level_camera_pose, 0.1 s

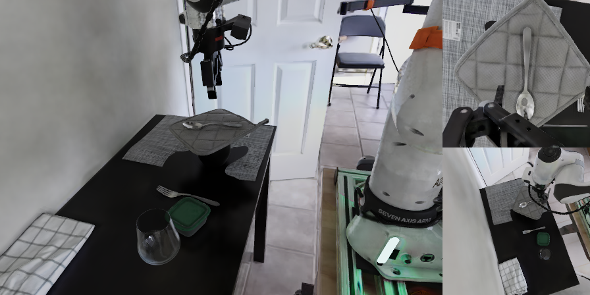R -28 311 756, 6 100 1, -15 2 -99, 83. Camera 551, -2 54 84, 100 4 0
R493578439506600501485502401083

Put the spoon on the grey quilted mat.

R494577438507600500485501401083
